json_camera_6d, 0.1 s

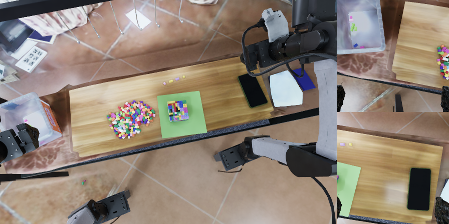R 268 -175 571, -16 -18 97, 94 -33 9, 94. L -399 71 500, -17 -18 97, 93 -36 9, 94. Camera 811, 0 -28 -96
{"right": {"position": [0.268, -0.175, 0.571], "rotation": [-0.305, -0.926, -0.223, 0.939, -0.332, 0.095], "gripper": 0.094}, "left": {"position": [-0.399, 0.071, 0.500], "rotation": [-0.332, -0.916, -0.226, 0.928, -0.360, 0.095], "gripper": 0.094}}

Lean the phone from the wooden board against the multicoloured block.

{"right": {"position": [0.273, -0.174, 0.581], "rotation": [-0.307, -0.928, -0.212, 0.939, -0.332, 0.092], "gripper": 0.094}, "left": {"position": [-0.399, 0.071, 0.500], "rotation": [-0.332, -0.916, -0.226, 0.928, -0.360, 0.095], "gripper": 0.094}}
